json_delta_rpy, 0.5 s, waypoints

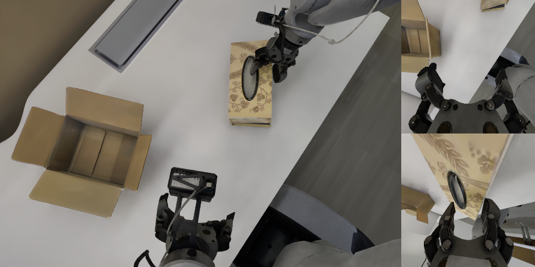R 366 -368 118, 8 33 -94, -81 -52 -25, 63. L 311 17 266, 22 -41 -89, -89 -46 -1, 120. Camera 335 -21 771, 11 -17 -98, -81 -58 1

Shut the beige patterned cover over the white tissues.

{"right": {"position": {"x": -19.9, "y": -10.3, "z": -13.5}, "rotation": {"roll": 3.1, "pitch": -3.8, "yaw": -1.0}, "grip": 0.51}, "left": {"position": {"x": -0.2, "y": 0.1, "z": -0.2}}}
